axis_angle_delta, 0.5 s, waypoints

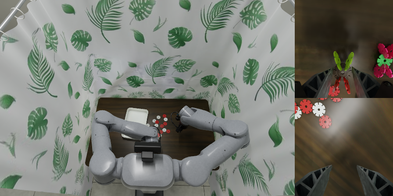R 348 -238 101, 0 -1 -100, 71 -70 0, 40. L 234 -3 52, 3 2 -100, -9 100 2, 31. Camera -122 -12 1320, 52 3 -85, 3 -100 -1

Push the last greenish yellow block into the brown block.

right position: 0.1 0.0 0.1; rotation: 0.56 0.19 -0.81 0.2; gripper: 3.9
left position: -0.1 0.0 -1.8; rotation: 0.39 -0.08 -0.92 0.3; gripper: 2.4
